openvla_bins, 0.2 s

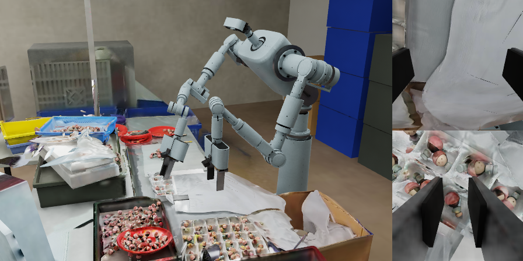R -146 204 1797, -32 95 5, -65 -26 71, 23. L 76 206 1545, -1 94 35, -35 -33 88, 88. Camera 857, 0 -94 -34

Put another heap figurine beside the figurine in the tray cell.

129 118 124 128 128 128 67 128 128 128 128 128 128 254
